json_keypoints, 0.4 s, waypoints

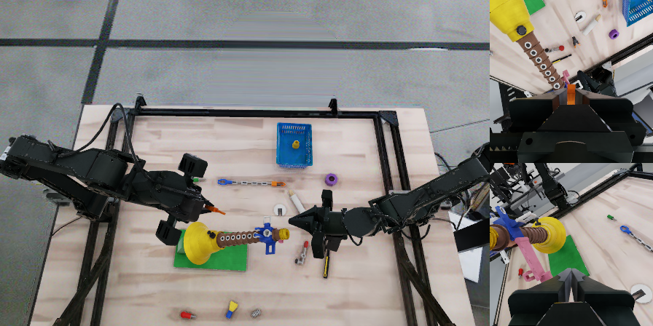R -61 -96 176, 12 93 -36, 85 -28 -44, 0. L -64 111 300, 4 -69 -72, 87 -34 37, 9. Camera -296 25 1045, 42 0 -91, 1 -100 0
{"right": {"points": [-75.2, -206.8, 219.4, -69.2, -93.0, 180.6, -52.1, -98.6, 171.9]}, "left": {"points": [-68.2, 194.0, 387.0, -51.3, 106.4, 305.4, -76.1, 116.1, 294.9]}}

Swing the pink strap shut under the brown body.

{"right": {"points": [-73.2, -193.7, 213.0, -67.4, -79.9, 174.1, -50.3, -85.5, 165.3]}, "left": {"points": [-76.9, 202.7, 404.4, -64.7, 112.0, 326.1, -82.6, 117.8, 319.2]}}
